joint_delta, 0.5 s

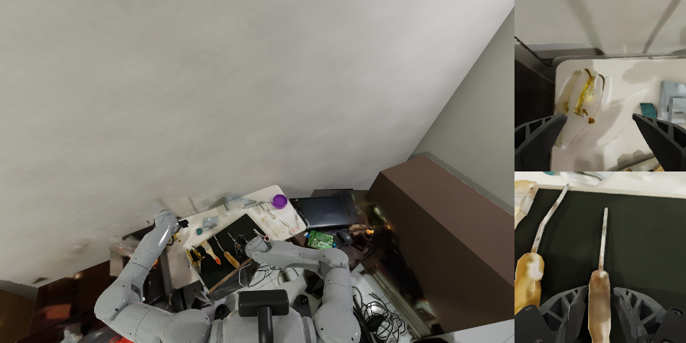R joints -30 -67 2 -97 96 38 -43, 431 89 34, 41 37 -83, 67 -74 0, 31. L joints 30 -22 -27 -84 -125 45 55, 517 440 120, 41 15 -90, 35 -94 0, 73. Camera -69 16 1169, 69 -2 -72, -3 -100 0

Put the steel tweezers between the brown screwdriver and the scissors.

R532560552448592535440501 L500500500500500500500501
